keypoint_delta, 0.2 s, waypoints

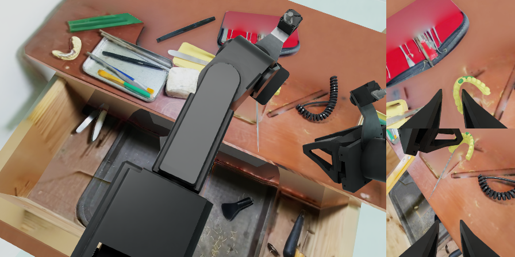R 203 464 104, -50 79 35, 84 34 43, 28. L 125 500 252, 32 88 36, 75 0 -66, 26. Camera 525, 1 96 28, 100 -1 0

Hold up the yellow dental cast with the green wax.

R498500499496497498503500502 L509505500500500497501500498
